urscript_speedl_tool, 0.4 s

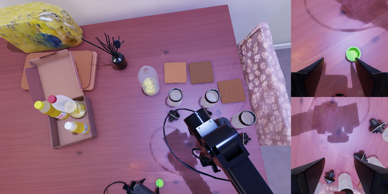R 104 665 10, -3 100 2, -30 -2 95, 55. L -78 804 -151, 25 84 48, 86 3 -51, 58. Camera 851, -12 96 25, 99 12 0

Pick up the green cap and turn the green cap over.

speedl(in_tool([0.000, 0.000, 0.000, 0.00, 0.00, 0.00]), a=5) # right
rq_move(92) # right
speedl(in_tool([-0.003, 0.032, 0.009, -0.03, -0.06, 0.03]), a=5) # left
rq_move(85) # left
